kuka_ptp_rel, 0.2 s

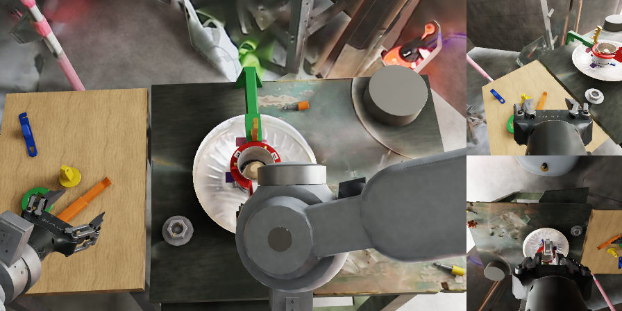R joints 54 77 -78 122 0 -11 -68, 353 34 236, 38 6 -92, -11 99 2, 30. L joints -29 17 103 -129 -63 19 -12, 400 330 102, 71 -19 -68, -39 -91 -15, 73. Camera 92 60 959, 43 4 -90, 8 -100 0

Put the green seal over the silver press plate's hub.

R: PTP_REL {A1 0.09, A2 -0.03, A3 0.00, A4 -0.05, A5 0.10, A6 0.05, A7 0.01}
R: GRIP(30.3)
L: PTP_REL {A1 -0.69, A2 0.32, A3 0.68, A4 0.96, A5 -3.53, A6 -0.07, A7 -1.83}
L: GRIP(73.8)
